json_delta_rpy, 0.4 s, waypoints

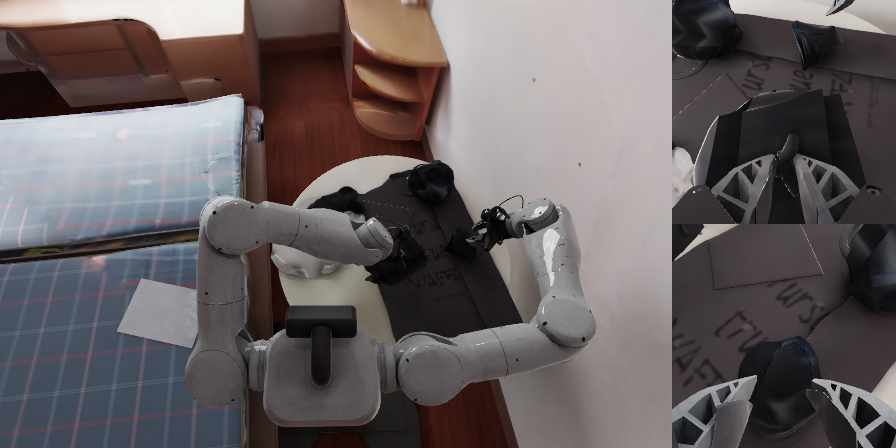R 423 -456 141, 25 44 -86, 87 -49 0, 43. L 346 -201 204, 31 -42 -85, -86 -51 -5, 13. Camera -84 -33 1200, 46 1 -89, 1 -100 -1

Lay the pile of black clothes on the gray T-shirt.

{"right": {"position": {"x": 0.0, "y": 0.0, "z": -0.1}, "grip": 0.55}, "left": {"position": {"x": -104.7, "y": -92.7, "z": -26.6}, "rotation": {"roll": -0.6, "pitch": 3.4, "yaw": -14.7}, "grip": 0.00}}
